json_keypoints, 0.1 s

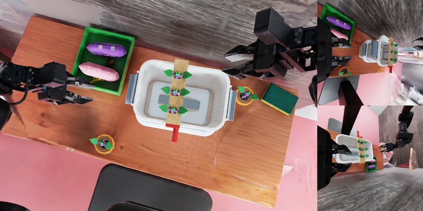R 455 -73 362, -12 67 -73, 99 6 -11, 29. L 322 264 224, 16 -69 -71, -97 -23 0, 29. Camera 203 27 1049, 17 5 -99, 27 -96 0
{"right": {"points": [469.6, -153.9, 449.8, 431.0, -74.9, 364.6, 479.9, -72.0, 359.4]}, "left": {"points": [302.4, 346.5, 308.4, 298.0, 258.4, 223.5, 345.9, 269.5, 223.7]}}

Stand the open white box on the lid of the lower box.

{"right": {"points": [457.6, -203.5, 437.5, 422.6, -118.3, 356.6, 472.5, -115.9, 353.0]}, "left": {"points": [302.5, 346.5, 308.6, 297.8, 258.3, 223.6, 346.6, 269.7, 223.8]}}
